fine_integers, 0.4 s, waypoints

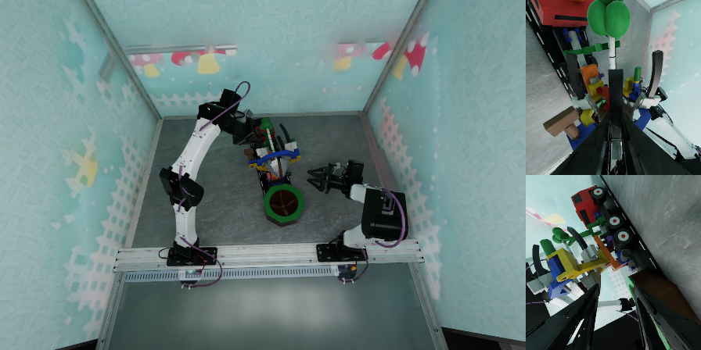R 303 -198 103, 41 87 -26, -40 -9 -91, 45. L 392 21 256, 10 -68 -73, 1 -73 68, 12. Camera -148 6 953, 48 0 -88, -2 -100 -1
30259,-19801,10309,-17052,6894,-740,4480,39154,2084,25645,23890,652,1135,1198

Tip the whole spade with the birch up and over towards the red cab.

32202,-17065,8675,-17411,7408,-170,6032,38839,1819,25793,23672,662,884,0
